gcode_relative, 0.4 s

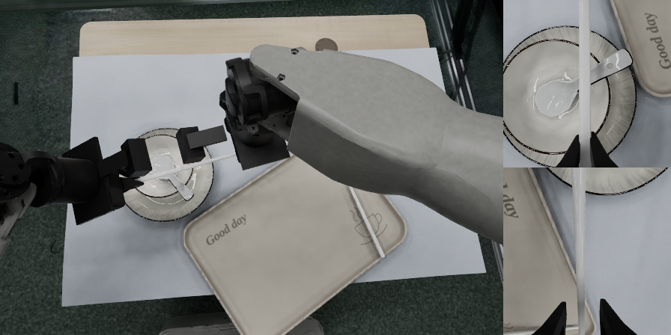R 560 -23 150, 0 0 -100, 97 22 0, 24. L 514 162 133, 11 -48 -87, -97 -23 0, 6. Camera 411 21 671, 22 -8 -97, -6 -100 7

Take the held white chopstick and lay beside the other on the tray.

T1 G91 G1 X0.3 Y-0.6 Z-11.0 A0.0 B0.0 C0.0 S22.4
T2 G91 G1 X0.0 Y0.0 Z0.0 A0.0 B0.0 C0.0 S0.0
